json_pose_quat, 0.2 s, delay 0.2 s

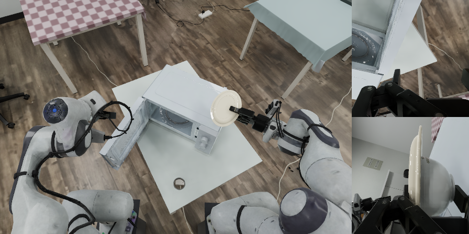R 428 -252 358, 45 89 -4, 24 -16 -96, 65. L 354 318 393, 48 -2 -88, 3 100 0, 88. Camera -95 -8 1177, 50 1 -86, 4 -100 2
{"right": {"position": [0.428, -0.252, 0.358], "rotation": [0.645, -0.717, 0.062, -0.256], "gripper": 0.065}, "left": {"position": [0.354, 0.318, 0.393], "rotation": [0.249, 0.015, 0.968, -0.006], "gripper": 0.088}}

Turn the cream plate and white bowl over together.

{"right": {"position": [0.420, -0.251, 0.382], "rotation": [0.509, -0.678, -0.212, -0.487], "gripper": 0.024}}
